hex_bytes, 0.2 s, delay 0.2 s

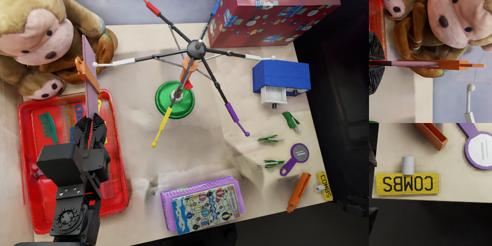R 700 669 -135, -18 97 19, 97 14 21, 53. L -136 517 105, -10 52 85, 99 -1 13, 6. Camera 731, 17 97 18, 99 -17 0

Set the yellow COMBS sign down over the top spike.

7FD7DE8F28217E07F46B67F68887F8800800800FFF
